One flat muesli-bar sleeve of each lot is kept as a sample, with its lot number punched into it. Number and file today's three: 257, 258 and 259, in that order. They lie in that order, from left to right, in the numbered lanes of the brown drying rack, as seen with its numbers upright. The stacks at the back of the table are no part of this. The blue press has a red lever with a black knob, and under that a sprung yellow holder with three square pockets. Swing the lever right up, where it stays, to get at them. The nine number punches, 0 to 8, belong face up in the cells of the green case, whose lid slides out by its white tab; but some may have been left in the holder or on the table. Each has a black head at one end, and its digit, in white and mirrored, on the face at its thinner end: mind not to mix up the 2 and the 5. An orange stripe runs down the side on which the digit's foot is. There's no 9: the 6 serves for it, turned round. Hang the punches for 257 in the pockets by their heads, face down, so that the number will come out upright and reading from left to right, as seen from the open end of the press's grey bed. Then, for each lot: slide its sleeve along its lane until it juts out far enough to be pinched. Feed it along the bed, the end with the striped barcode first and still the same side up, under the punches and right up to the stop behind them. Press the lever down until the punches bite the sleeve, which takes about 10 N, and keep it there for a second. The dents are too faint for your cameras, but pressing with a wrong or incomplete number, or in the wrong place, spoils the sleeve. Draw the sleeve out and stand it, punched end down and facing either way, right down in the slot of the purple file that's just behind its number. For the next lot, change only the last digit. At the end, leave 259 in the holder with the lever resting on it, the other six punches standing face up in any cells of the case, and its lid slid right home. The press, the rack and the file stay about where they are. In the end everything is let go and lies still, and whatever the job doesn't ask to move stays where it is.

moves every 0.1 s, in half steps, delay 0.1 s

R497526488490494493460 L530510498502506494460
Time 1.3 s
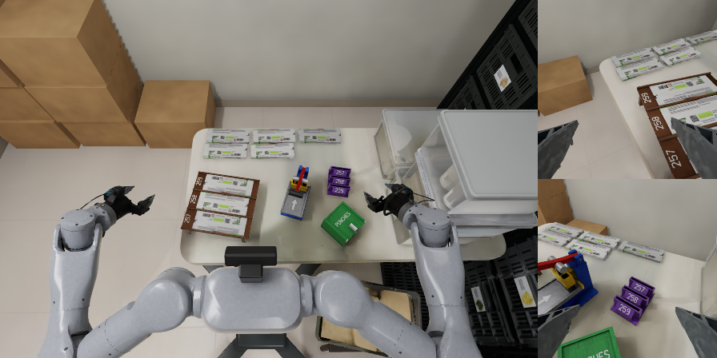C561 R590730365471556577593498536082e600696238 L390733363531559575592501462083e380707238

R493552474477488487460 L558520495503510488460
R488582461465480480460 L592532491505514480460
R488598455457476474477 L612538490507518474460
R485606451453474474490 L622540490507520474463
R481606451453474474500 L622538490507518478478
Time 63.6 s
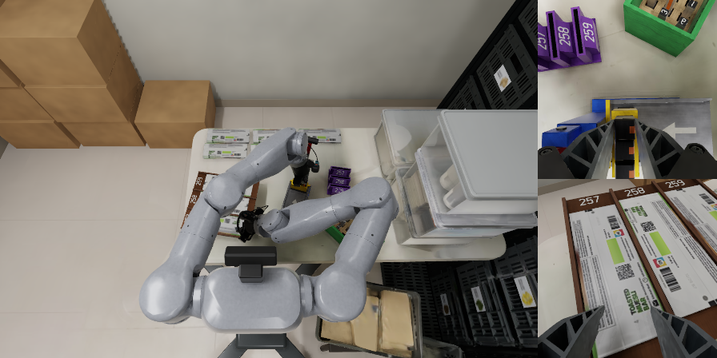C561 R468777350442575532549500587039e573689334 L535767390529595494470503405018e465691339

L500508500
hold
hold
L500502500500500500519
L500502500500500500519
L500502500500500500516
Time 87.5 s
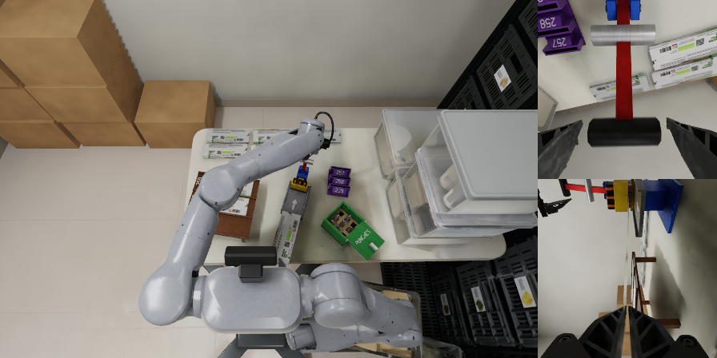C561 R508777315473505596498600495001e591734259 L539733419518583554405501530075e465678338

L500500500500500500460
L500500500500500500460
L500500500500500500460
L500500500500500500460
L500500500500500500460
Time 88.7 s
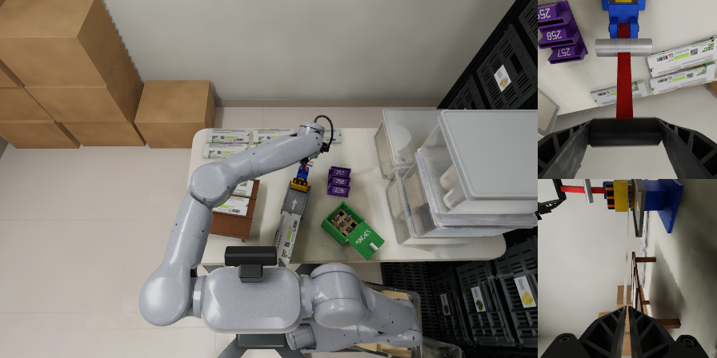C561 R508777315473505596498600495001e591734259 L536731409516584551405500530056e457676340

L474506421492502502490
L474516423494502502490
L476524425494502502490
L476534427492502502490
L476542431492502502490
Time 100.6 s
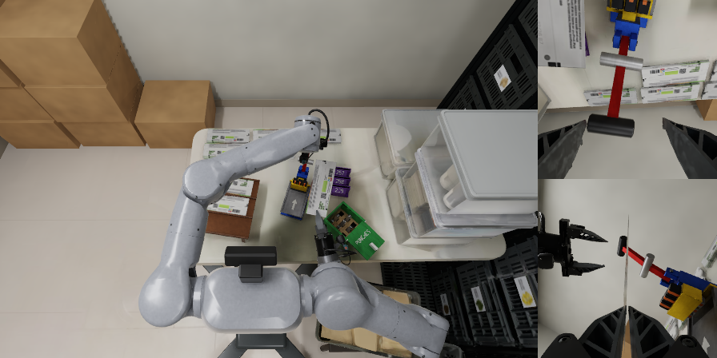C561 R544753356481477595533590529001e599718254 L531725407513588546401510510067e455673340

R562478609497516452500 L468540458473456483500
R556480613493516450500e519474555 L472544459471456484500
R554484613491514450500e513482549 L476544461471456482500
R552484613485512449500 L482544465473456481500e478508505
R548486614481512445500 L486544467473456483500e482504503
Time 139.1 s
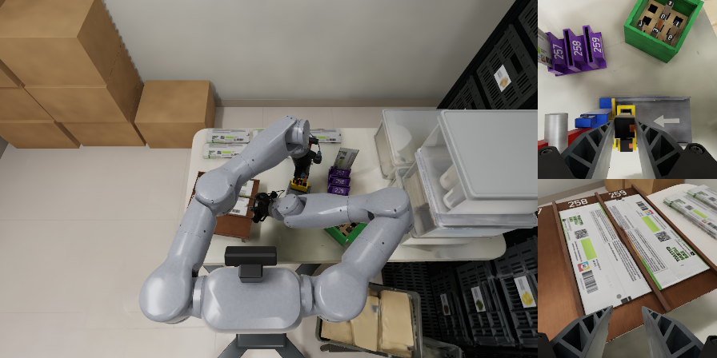C561 R480777369442570541557500582025e583691327 L534750390529595494469504405018e461689340

R498506500
hold
hold
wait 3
R498506500500500500476 L500506502
R496512502500500500476 L500512502498498498490
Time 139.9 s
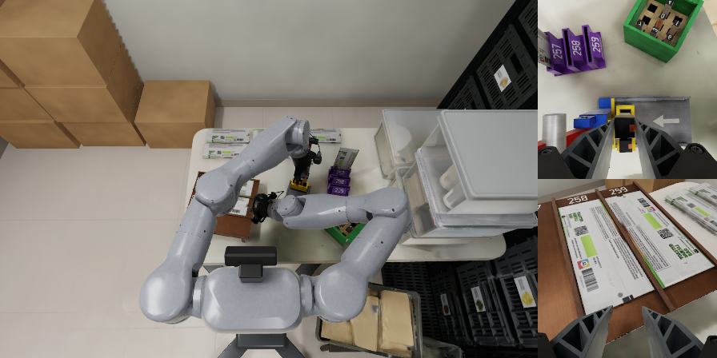C561 R479778369442570541557500582018e583692327 L534751390529596494469503405018e461689340

R496516500500500500489 L500516502
R498518498 L500516500
R500516498 L502516500
R502514500 L502516498
R500512500 L500516500
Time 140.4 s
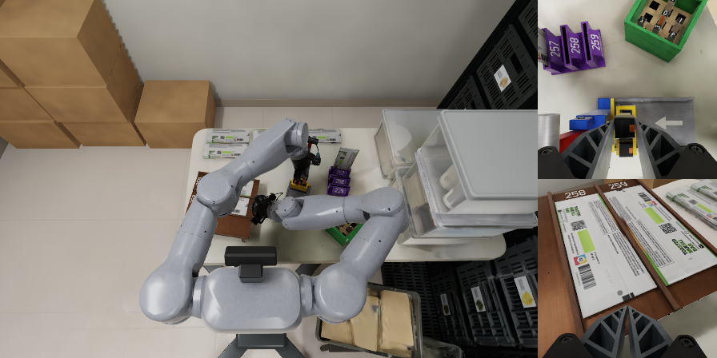C561 R479781369442570541557500582000e581694328 L534755390530595494470503405018e461691340

R500512498 L500516500
R500510496 L500514500
R500508498 L500512500e504494500
R500506498 L500512500e504492500
R500506498 L498508504
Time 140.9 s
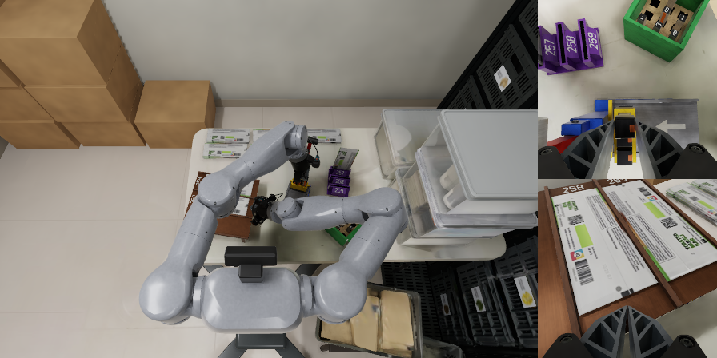C561 R479783370442570541557499582000e581695329 L535759390530595493471502404018e462692340

R500504498 L498510502
L498514502
L498520502
L498520502
L498520502
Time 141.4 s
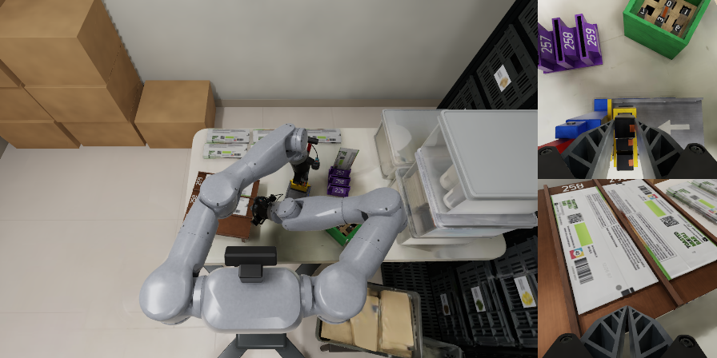C561 R479784369442570541557500582000e580695329 L535762390530595493470503405018e462693339

L500520502
L500520502
L500520502
L498522502
L498522504
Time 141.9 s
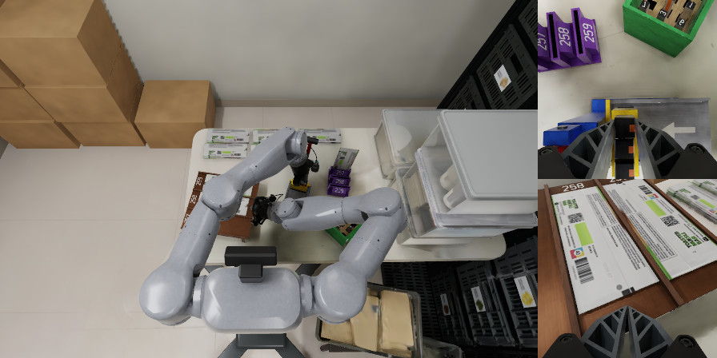C561 R479784369442570541557500582000e580695329 L535767390530595493470503405018e464695339

L498514502
L500504502
hold
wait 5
L498504502502500502519
L498504502502500502519
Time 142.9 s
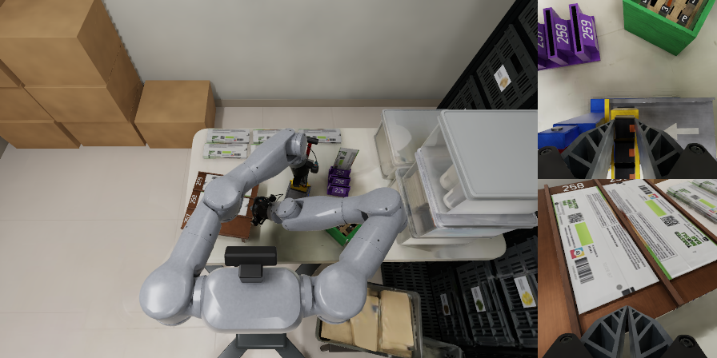C561 R479784369442570541557500582000e580695329 L535768390530595493470502405019e464696338

L500502500500500500516
hold
hold
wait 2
L498470498
L496442496
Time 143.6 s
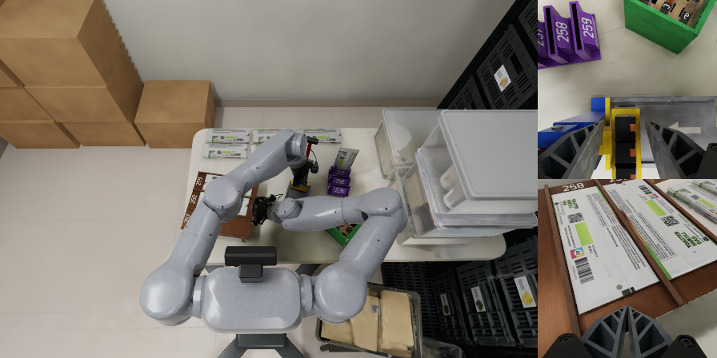C561 R479784369442570541557500582000e580695329 L535768390529595493470502405036e462696339

L450444507508504494500
L406466511513508487500
L373486517513506485500
L374492513515508485500
L374500507519506487500
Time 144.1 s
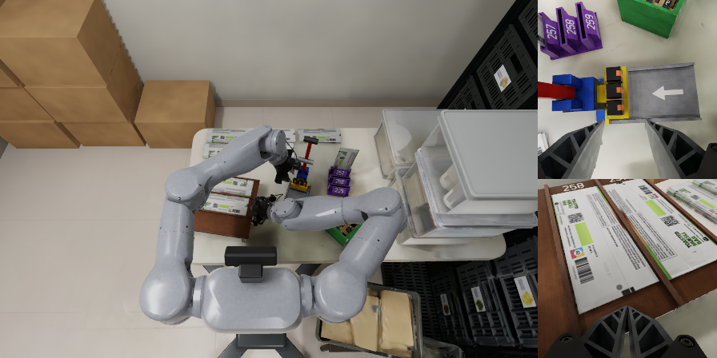C561 R479784369442570541557500582000e580695329 L517760391537593499466513407036e434693342

L374504503521502489500
L374506499524502491500e361526443
L376508497526500491500e370530429
L377510492530498490500
L375512491532496492500
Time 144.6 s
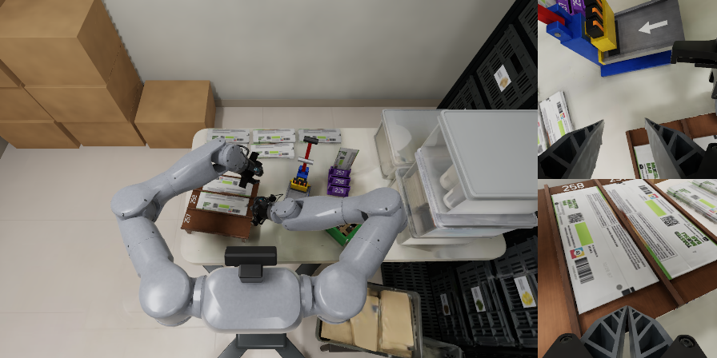C561 R479784369442570541557500582000e580695329 L487761392547587518466537414036e400697329

L375514485534496494500
L375518483536494494500
L376522475536492494500e419508370
L374524471536492496500e435502367
L378524468538490494500
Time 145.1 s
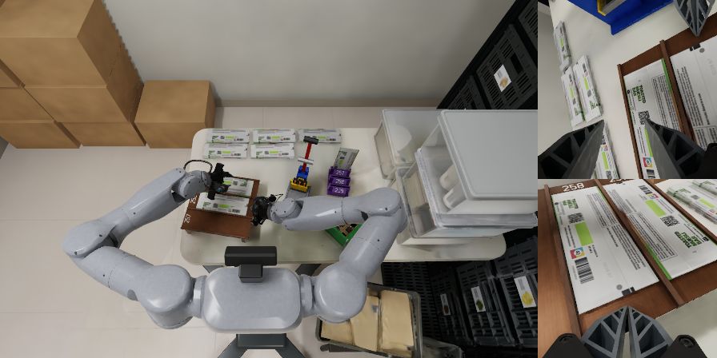C561 R479784369442570541557500582000e580695329 L457763390551572548472566431036e376698302

L376526467540488494500
L378532456538488496500
L379534450538486496500
L383534448538484494500
L381538444536484492500
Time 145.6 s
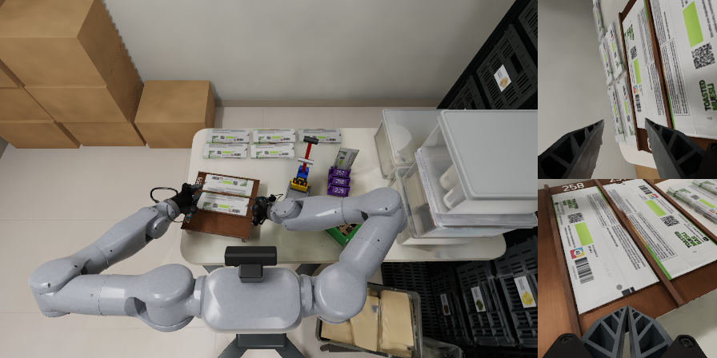C561 R479784369442570541557500582000e580695329 L428766383548542577483591461036e368693278

L385538440534482492500
L386538436530480492500
L397540437528480491500
L401544441527480489500
L444558469516488493500
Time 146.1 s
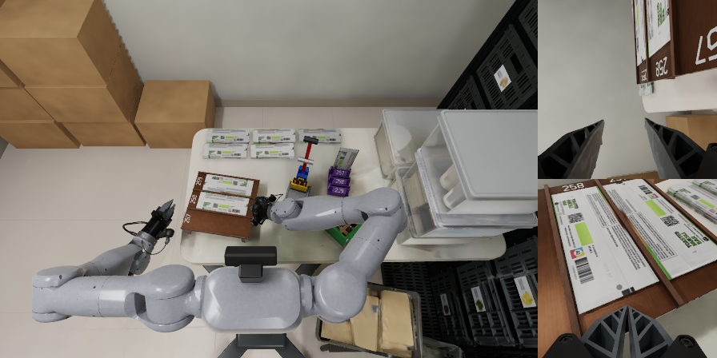C561 R479784369442570541557500582000e580695329 L400771370536509593497600492036e369695275

L484568495
L505546510e511550511
L502532508e508536502
L498516502
L502506500
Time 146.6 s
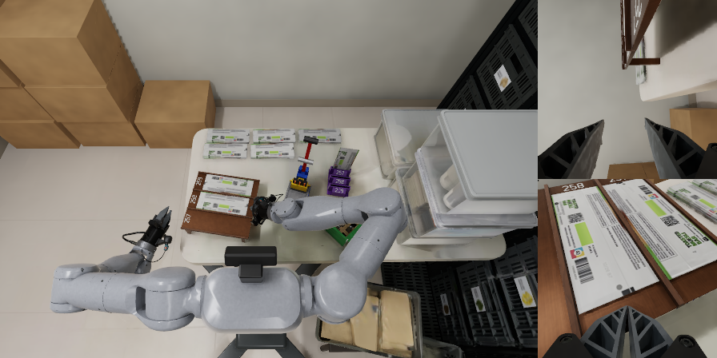C561 R479784369442570541557500582000e580695329 L395783369533505594499600496036e371706280

hold
hold
R484502503 L505502512502500500500
R470502506 L507502524
R448502505 L510500530
R434502507 L508498532
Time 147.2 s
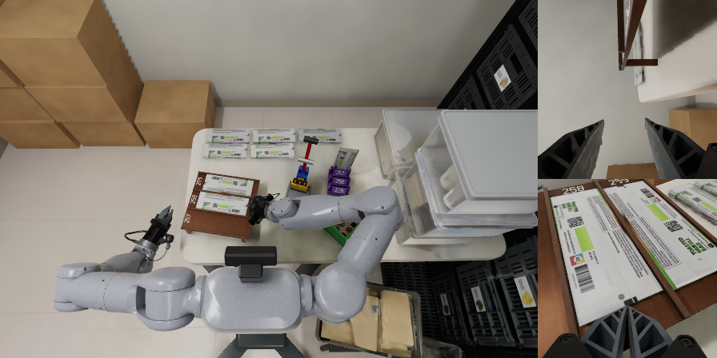C561 R475784371442570541557499582000e577696331 L396784371533505594499600496036e371707281

R426502506 L505498524
R426502506 L503496516
R426502506 L500496508
R428502506 L500496506
R428500506 L500498504
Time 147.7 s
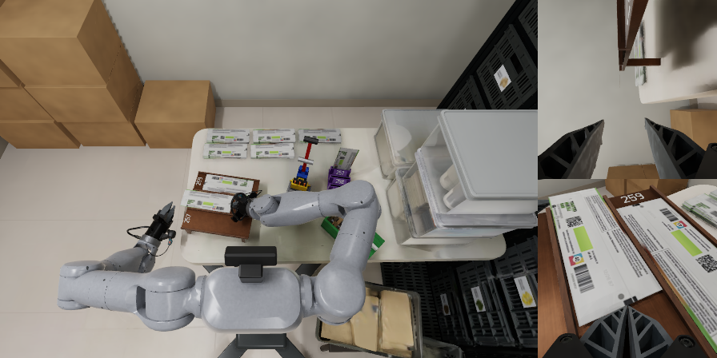C561 R457784374442570541557499582000e562700338 L397784375533504594499600496036e372709282

R426500506 L500498504
R436502505
R448500503 L498496502
R472500501 L498496502
R490500499
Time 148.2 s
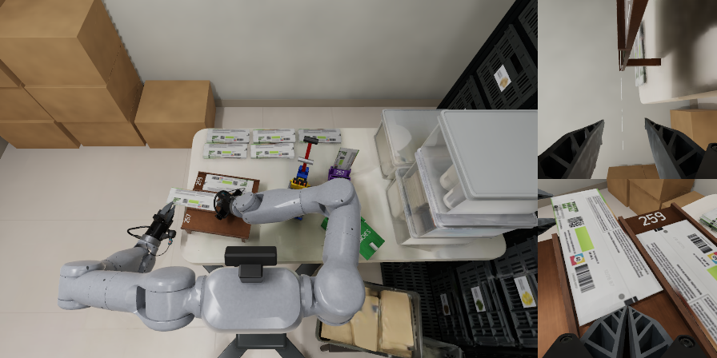C561 R444784375442570541557499582000e552703341 L398784375533504594499600496036e372709283

hold
hold
hold
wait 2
R522480495500498498536 L502500506502500500464
R546460490500496498536 L505500512502500500464
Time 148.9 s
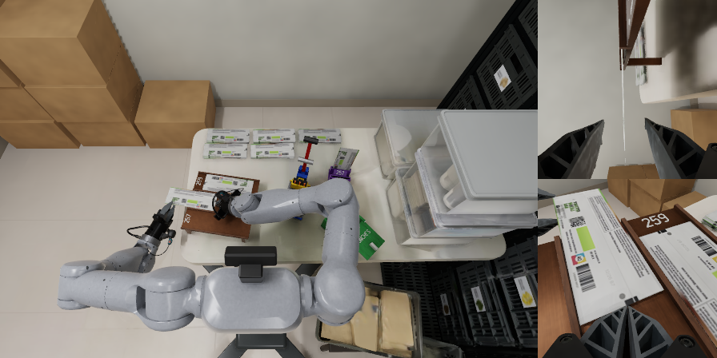C561 R444784375442570540556500583005e552701341 L397784375533504594499600496029e372709283

R573440476503482484526 L505502510500500500478
R592436457507468472507 L500502504
R595430449506460466500
R597434447502460460500
R593428447500462458500 L502472498502502502500
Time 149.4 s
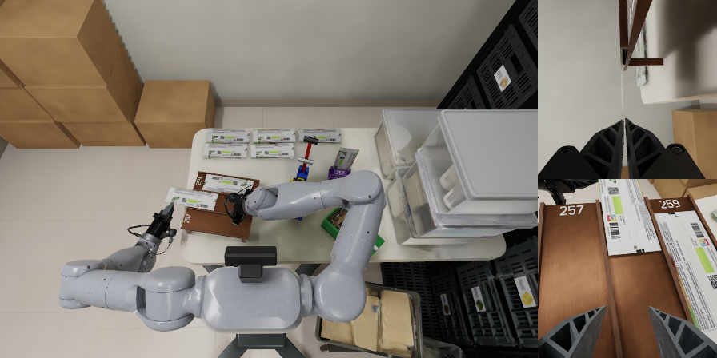C561 R463771363450582527533490594036e565684337 L398783377533503594499600497001e372709283

R589428443498462458500 L506444494502504502500
R587428443494464458500 L528430462513524511500
R587430443490466458500 L552432431521542521500
R587428445488468463500e489384446 L566450422521548525500
R589430445486470465500e481382435 L574456428519548527500
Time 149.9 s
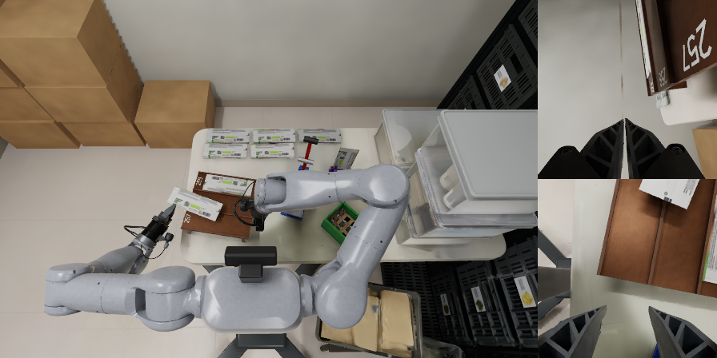C561 R486755345479598505496494600036e570659328 L407770367553498585489599509001e369700278

R582436460490474470500 L583464438517548527500
R570446468491480476500 L589468443517550527500
R551462477493488484500e487442451 L600472451517552527500
R533474486495492490500e484452459 L606476456515550525500
R520486493500496494500 L612478462517550525500
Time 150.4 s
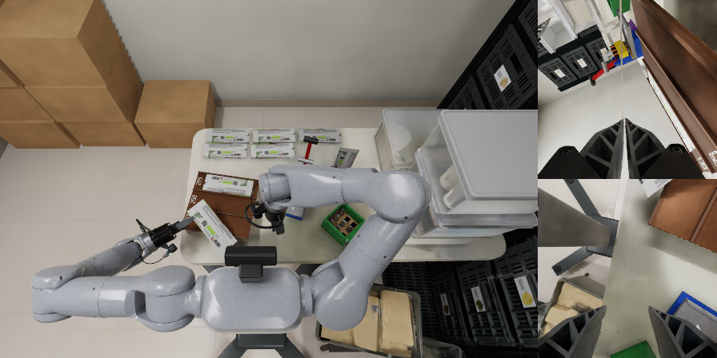C561 R503742335499600492478508597036e567640316 L430763351585506552474591532001e368693275

R508496500 L616478464517550527500
L621478470517550527500
Re483482489 L625478469519550525500
Re479478487 L627476471521548527500
R504500502 L627476473521546527500
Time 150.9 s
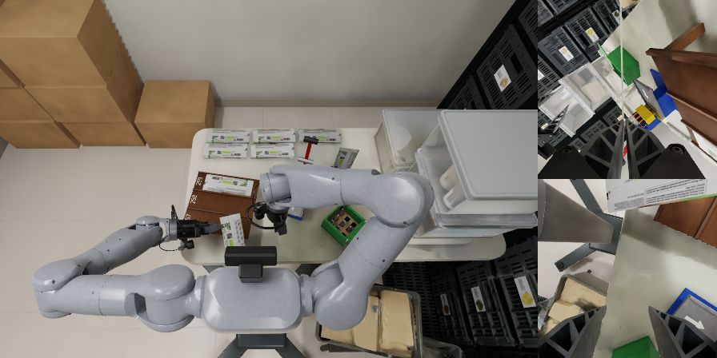C561 R505741334500600491477508597036e565636313 L460760342596526512471577557001e369695279

R502500502 L627468473526544529500e514554545
L627466471528542531500e525568559
L613466472526536529500
Re487488491 L601466473523530523500
Re485486491 L571472484519522517500
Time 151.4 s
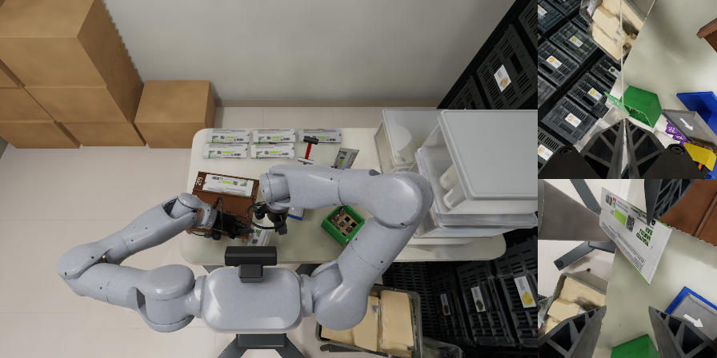C561 R505741334500600491477509597036e563635312 L490755335582556488476553581001e374707293

R502498502 L551478487513516511500
L526488495506508504500
L512494495
hold
hold
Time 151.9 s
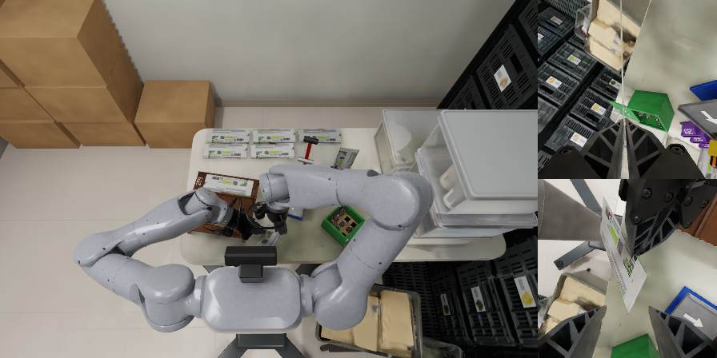C561 R505741334501600492477508597036e561634312 L497752333579560485480548586001e379712301

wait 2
R498516506474500495494
R497532512449500491494
R497548518443502489500
R497552512445502489500
R498552498468502494500
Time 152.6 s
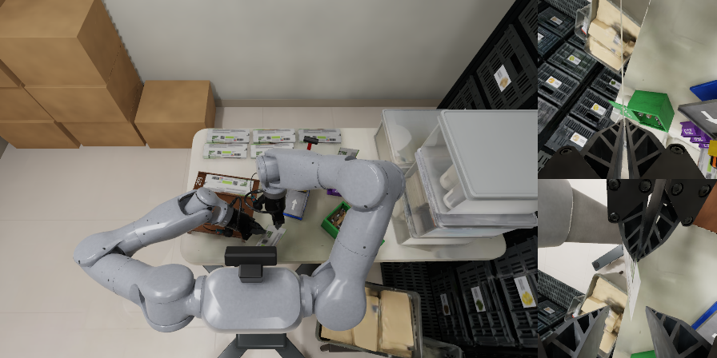C561 R504746336506591460478540589031e552640323 L497752333579560485480548586001e379712301

R499550486492500498500
R501526486
R504508492
hold
hold
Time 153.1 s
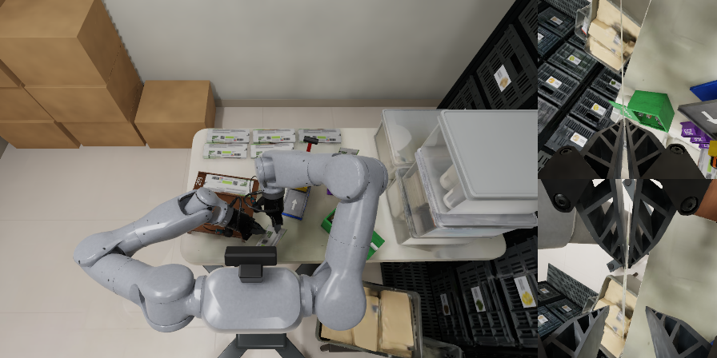C561 R504754334507588452479548585031e547647330 L497752333579560485480548586001e379712301

hold
hold
R502498498500502498470
R502496494500502498470
R500496496500500500484
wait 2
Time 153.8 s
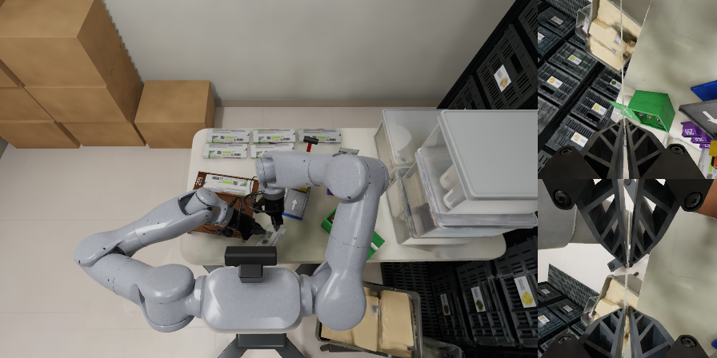C561 R505754334508588452480548585001e548647330 L497752333579560485480548586001e379712301

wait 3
L498500502500498502540
L498500502500498502540
L500496498500500500540
L502496498500502498540
L502496498500502498531
L502498500500500500516
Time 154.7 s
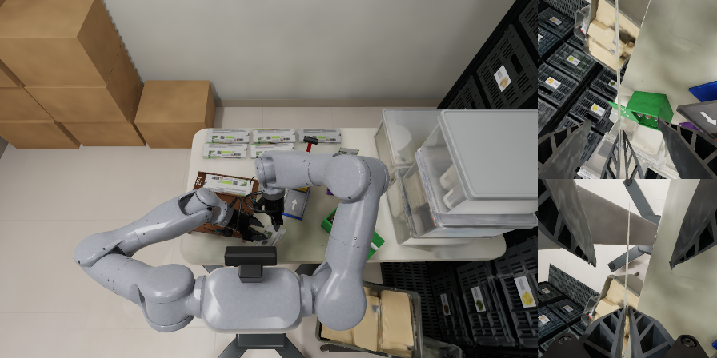C561 R505753333508587452479548585001e548647329 L496752333578560486479547586065e379712301

hold
L502496496
L502496496
L502496498
L484482501
L466470504
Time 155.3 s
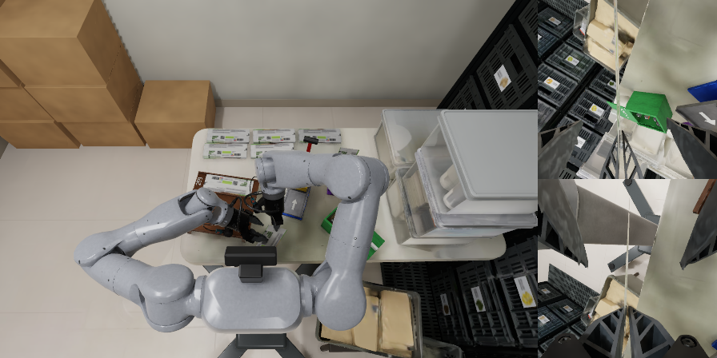C561 R505753333508588452479548585001e550647329 L496752333578560485479548585075e378711301

R500504496496514508500 L454482542494496492500
R498508492495526514500 L450502575487490485500
R503514488493542520500 L457518604481482485500
R503516484491550526500 L470524612479478487500
R505516482489554529500 L492504617481472491500
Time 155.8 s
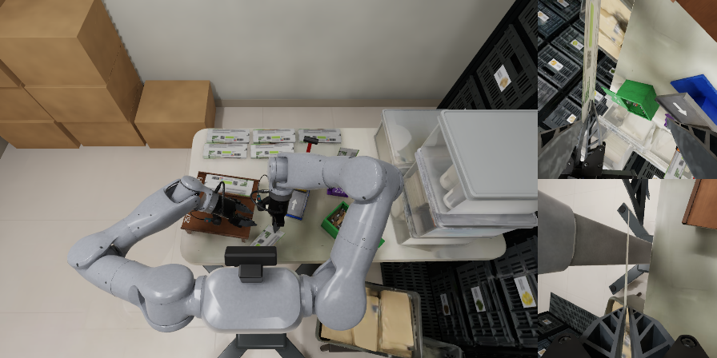C561 R503755332486586451492549587001e559650328 L486752349585552486477558578075e377709300

R503516482489554529500 L504486618482466497500
R503516482489554529500 L522464613486462503500e529500549
R503514482488554531500 L534454608491462511500e531492554
R501514482488554531500e605568432 L547444596495466518500
R501516482489554529500e598574421 L557434589497466520500
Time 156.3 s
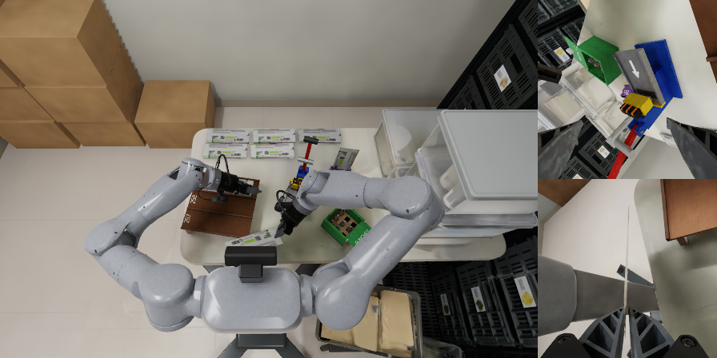C561 R503759329444573461519557580001e585661317 L489748377583555508451566557075e385711312

R499514482490554531500 L568426578501468524500
R501512482488554533500 L576424576503468528500e575438592
R501512482488554531500 L587424563508474532500e593426595
R501514484488556531500 L589428557512478535500
R499512484490556531500 L601430547514482537500
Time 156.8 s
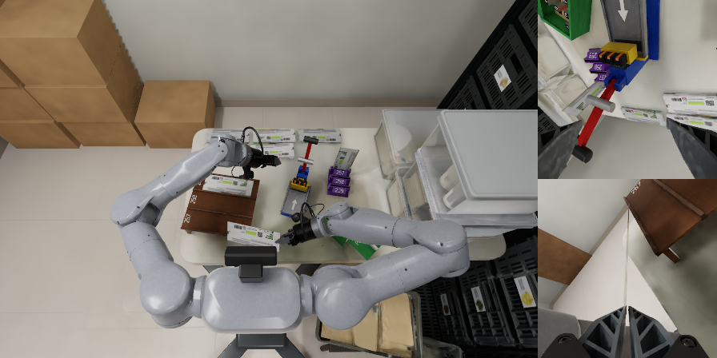C561 R503763326414550494537572559001e604681291 L506732399557576533418546536075e408699333

R501514484490554531500 L604434541516484539500
R499510486490554533500 L614438530522490541500
R503512486488556531500 L615446524524494543500
R501512486488556531500 L599470523520496535500
R503514484488556531500e477546411 L579492526515498527500
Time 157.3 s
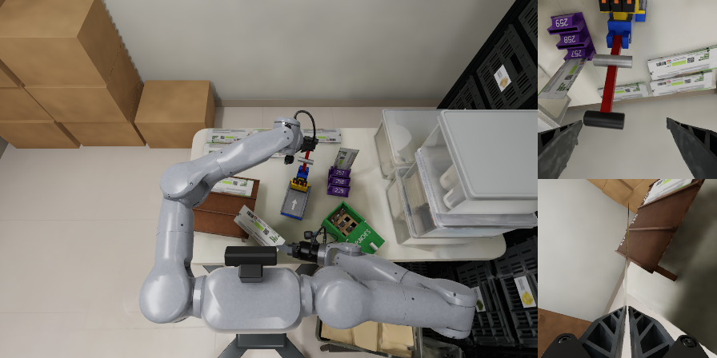C561 R504766323409530530540584537001e607698264 L528721407525583550405511531075e441683343

R503516484488554531500e467548412 L543514526509498514500
R503516484488552531500 L523522517
R501514488490554531500 L503516512
R503514488489554529500 L502508502
R503514488489554529500 L504500498e502486498
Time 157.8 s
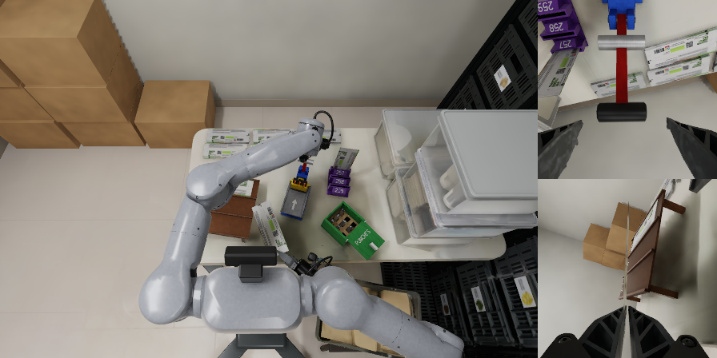C561 R505769320427513568528595512001e597710240 L536723412517582555404500529075e457681341

R503516488490556531500 L504500498e502484498
R503516486490556531500e395536409 L500494502
R501516486489554529500 L502496500
R501522490491544524500 L502496500
R500526492493534518500 L502496500
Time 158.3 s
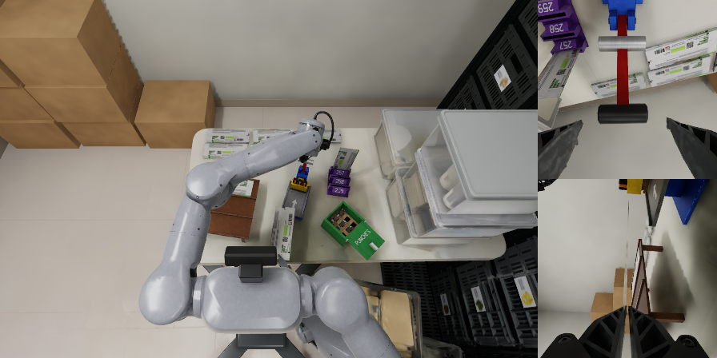C561 R507773317463505593505600496001e576719220 L536724412517582555405500530075e457679341

R500522496496518508500
R496516498498506504500
R498508500
hold
hold
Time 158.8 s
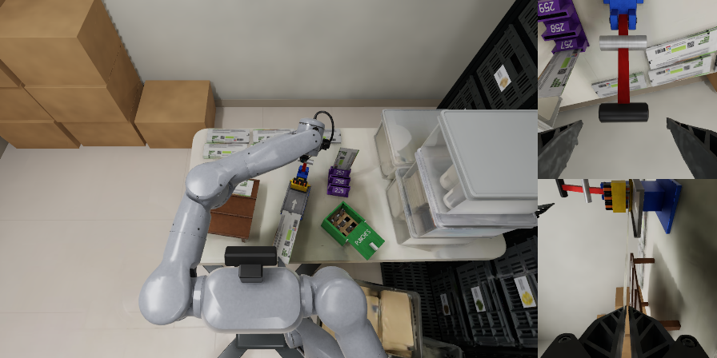C561 R507777317474506596498600493001e567722216 L536723412518582555405501530075e457679340

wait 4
L505516512
L509534524498502500500
L509544524
L509540522
L509532516
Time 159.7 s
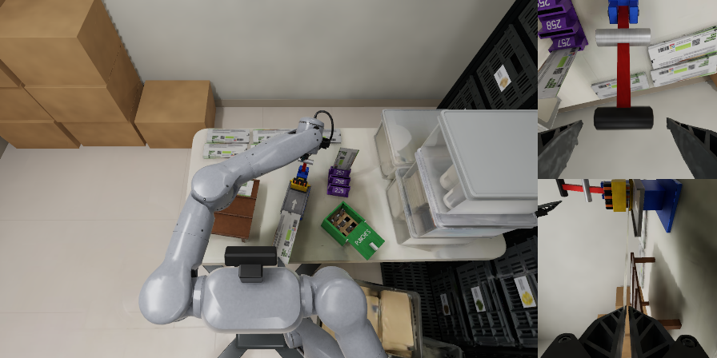C561 R507777317474506596498600493001e567722216 L538728417519582554405501531075e460681340

L507528512
L502518506
L500510500
L500504498
L500504498
